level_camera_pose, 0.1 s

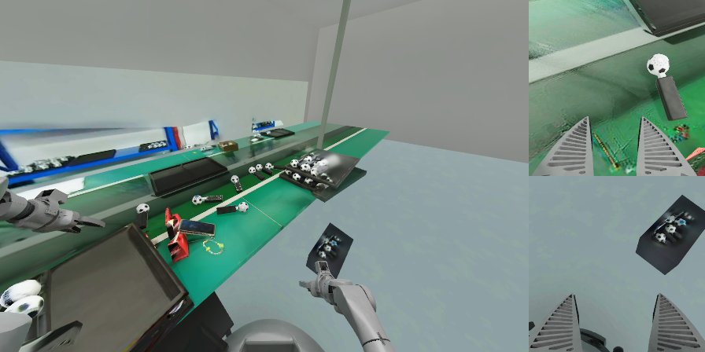R 246 853 380, -1 87 48, 100 1 0, 119. L -759 515 444, -16 86 48, 94 -1 33, 75. Base. Camera 621, 0 50 87, 100 0 0
R561713345499587548600501500119 L310629361484586548594499533075 B500500500

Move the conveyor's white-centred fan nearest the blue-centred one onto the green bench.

L310629361484586548594499533076 B508494500
